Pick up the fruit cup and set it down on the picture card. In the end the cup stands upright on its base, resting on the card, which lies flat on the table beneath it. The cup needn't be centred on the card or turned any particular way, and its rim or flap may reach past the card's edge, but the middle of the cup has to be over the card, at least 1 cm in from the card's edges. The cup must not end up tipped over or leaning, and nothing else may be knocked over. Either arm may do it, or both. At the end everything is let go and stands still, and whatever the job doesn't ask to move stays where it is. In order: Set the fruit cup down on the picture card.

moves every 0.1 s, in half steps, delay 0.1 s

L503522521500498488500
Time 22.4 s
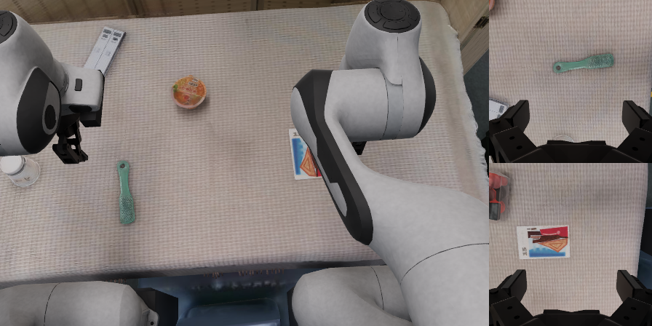C570 R546701341501600497506497400085e552613226 L422698337501600500504500400085e427613219

L507544542502494476500
L510556550501494470500
L510572559500494464500
L513580565498494461500
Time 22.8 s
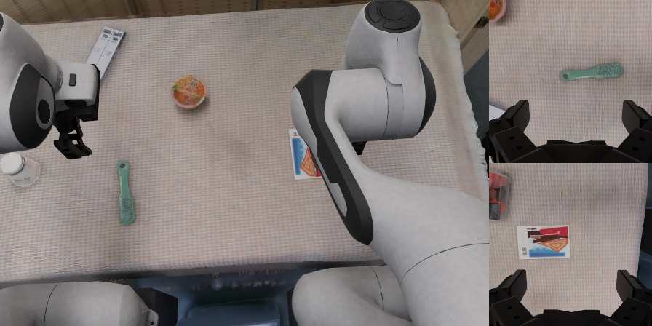C570 R546701341501600497506497400085e552613226 L422701341510599503507502400085e425611223

L514574563498494463500
L513574567500494464500
L512572571500494462500
L511566569502496464500
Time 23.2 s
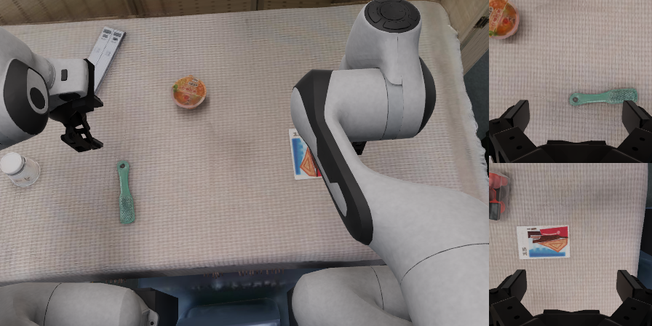C570 R546701341501600497506497400085e552613226 L424712349528596504511501401085e422607237

L508570572502496464500
L509572577504494464500
L508568572503494468500
L506574574503494468500
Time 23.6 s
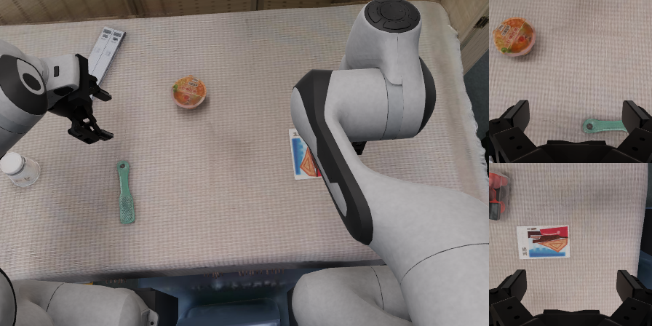C570 R546701341501600497506497400085e552613226 L426720358546588507515500401085e419605252

L505576578506494466500
L506572572505496468500
L506574572504496466500
L510574575504498462500
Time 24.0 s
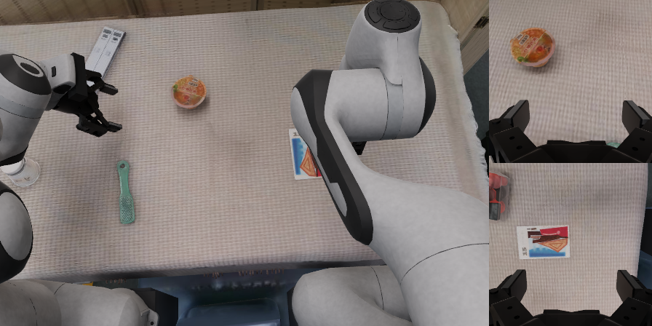C570 R546701341501600497506497400085e552613226 L427730367559579513520501402085e420607270

L508568570506498465500
L506574572508496463500
L504580572509496461500
L505574566508496463500
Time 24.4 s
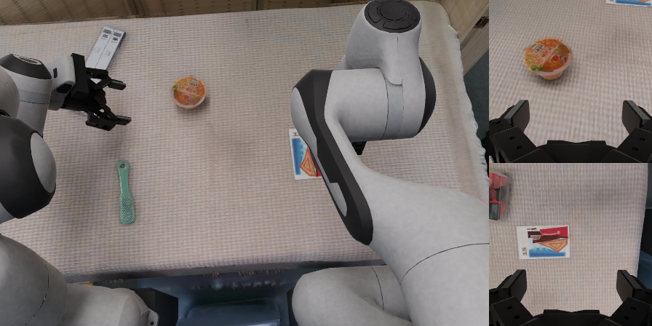C570 R546701341501600497506497400085e552613226 L429739376572568517523500403085e420613288

L510582561508496463500
L515584557510494463500
L520580552510494463500
L514560537509496473500
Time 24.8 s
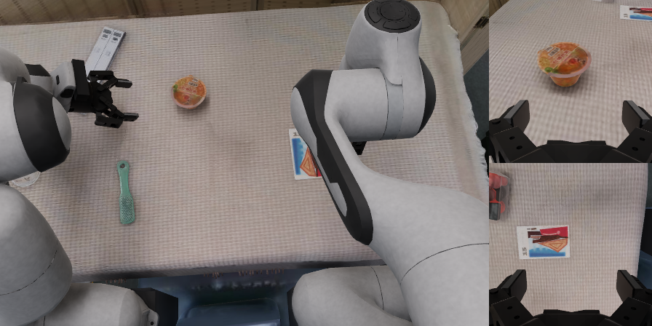C570 R546701341501600497506497400085e552613226 L431749383581554522527500404085e418622303

L513552529508498479500
L512540524507498483500
L514534523507498483500
L513530518507498485500
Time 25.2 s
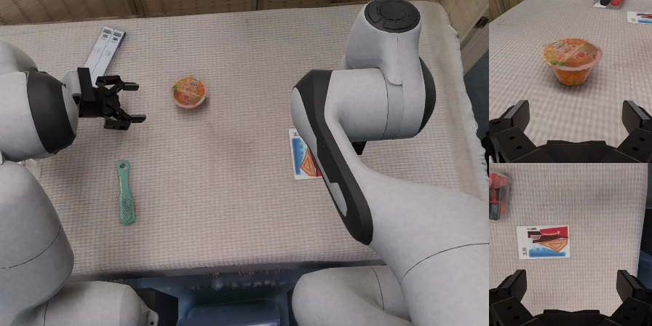C570 R546701341501600497506497400085e552613226 L433757386585546524528499404085e416630312

L511528516506498487500
L508526514506498489500
L508522512506498489500
L508520512506498489500
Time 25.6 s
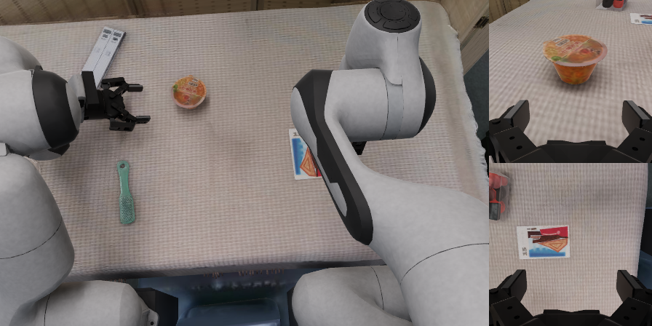C570 R546701341501600497506497400085e552613226 L434761388587543526529499404085e415634315

L508520512504498489500
L506518511504498489500
L505514509504498490500
L501508508505500493500
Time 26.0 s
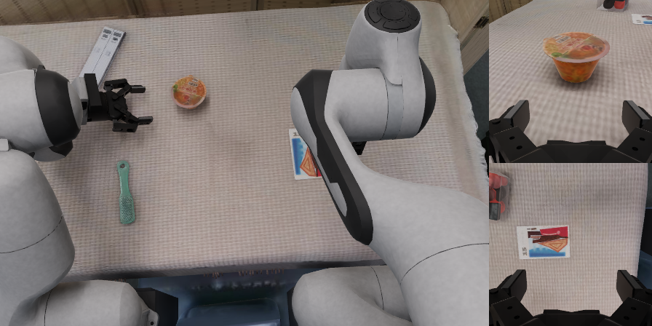C570 R546701341501600497506497400085e552613226 L435764388587541526529499404085e415636317

L501504506505500493500
L501502506505500493500
L501500506503498492500
L501502504503498492500
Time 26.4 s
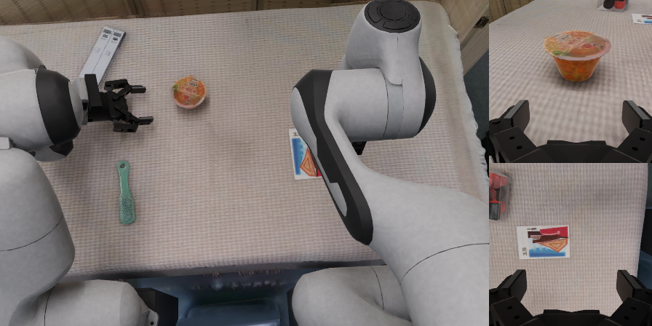C570 R546701341501600497506497400085e552613226 L435764389588540526529499404085e414637318

L501502504503498492500
L501502504503498492500
L501502504503498494500
L501502504503498494500
L501502504503500494500
L501502504
L501502504
